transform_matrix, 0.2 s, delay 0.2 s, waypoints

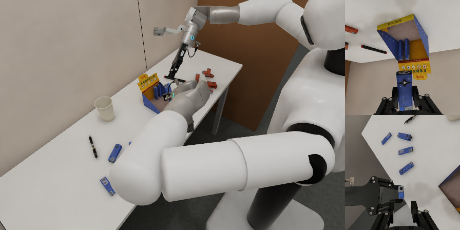R 509 12 252, -10 76 -65, 67 -43 -61, 29. L 476 62 196, 67 -42 -62, 48 88 -9, 25. Camera 64 535 750, 44 -51 -74, -77 -64 -1
right matrix: 0.740 0.665 -0.101 0.509 0.491 -0.431 0.757 0.012 0.460 -0.610 -0.645 0.252; gripper: 0.029
left matrix: -0.575 0.476 0.665 0.476 0.235 0.875 -0.423 0.062 -0.783 -0.087 -0.615 0.196; gripper: 0.025

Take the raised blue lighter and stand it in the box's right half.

right matrix: 0.741 0.665 -0.093 0.503 0.486 -0.436 0.758 0.027 0.463 -0.607 -0.646 0.242; gripper: 0.030
left matrix: -0.575 0.477 0.665 0.475 0.236 0.875 -0.423 0.062 -0.783 -0.087 -0.616 0.196; gripper: 0.000
